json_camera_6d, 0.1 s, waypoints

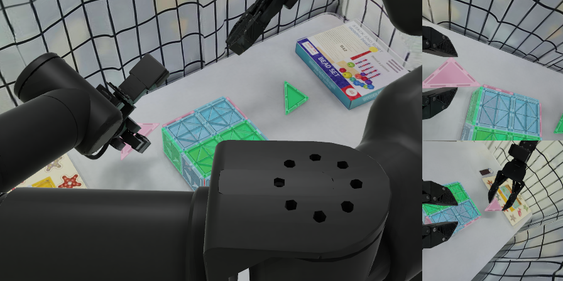R 45 -183 989, -62 73 30, -13 -47 87, 29. L -154 -17 1005, 7 9 99, 74 66 -11, 54. Camera 872, 0 -64 -77
{"right": {"position": [0.045, -0.183, 0.989], "rotation": [-0.776, -0.497, -0.389, -0.134, -0.472, 0.871], "gripper": 0.029}, "left": {"position": [-0.154, -0.017, 1.005], "rotation": [0.667, -0.745, 0.022, 0.743, 0.661, -0.108], "gripper": 0.054}}

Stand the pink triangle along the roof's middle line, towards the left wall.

{"right": {"position": [0.045, -0.183, 0.989], "rotation": [-0.776, -0.497, -0.389, -0.134, -0.472, 0.872], "gripper": 0.030}, "left": {"position": [-0.085, -0.077, 0.982], "rotation": [0.825, -0.536, -0.177, 0.563, 0.804, 0.189], "gripper": 0.044}}
